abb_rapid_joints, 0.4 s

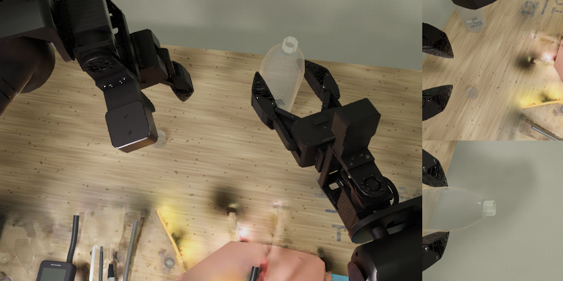R joints -11 -21 11 -109 -23 29 3, 627 -154 128, 92 34 -18, 34 -94 0, 65. L joints -74 17 -59 -55 -29 -45 -78, 575 16 116, 13 -31 -94, -19 92 -33, 43. Camera 157 1 866, 43 -6 -90, -2 -100 6
T_ROB_R: MoveAbsJ [-10.7,-20.9,11.5,-109.3,-22.7,28.7,3.1], vmax, fine, tool0;
T_ROB_R: g_MoveTo 65.2;
T_ROB_L: MoveAbsJ [-74.2,17.5,-58.8,-55.3,-28.6,-44.9,-77.6], vmax, fine, tool0;
T_ROB_L: g_MoveTo 43.0;

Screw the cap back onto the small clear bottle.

T_ROB_R: g_MoveTo 52.0;
T_ROB_L: MoveAbsJ [-71.7,9.4,-62.5,-51.2,-31.7,-17.8,-90.3], vmax, fine, tool0;
T_ROB_L: g_MoveTo 44.4;
